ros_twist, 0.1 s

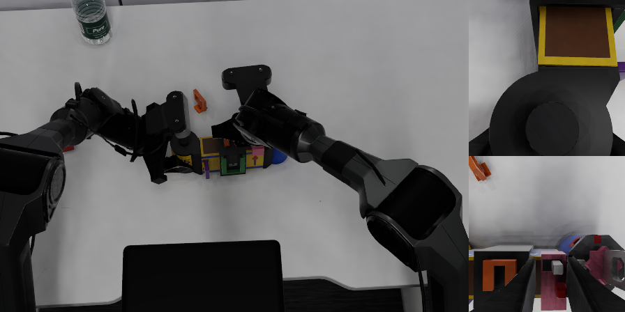R 372 -45 105, 42 1 -91, 7 -100 2, 23. L 370 79 28, 4 -61 -79, -100 -6 -1, 49. Camera -193 17 1144, 45 -2 -89, -5 -100 0

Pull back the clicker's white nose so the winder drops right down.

right_twist: {linear: {x: 0.003, y: 0.001, z: -0.015}, angular: {x: -0.01, y: -0.02, z: 0.00}}
right_gripper: {position: 0.024}
left_twist: {linear: {x: 0.000, y: 0.000, z: 0.000}, angular: {x: 0.00, y: 0.00, z: 0.00}}
left_gripper: {position: 0.037}
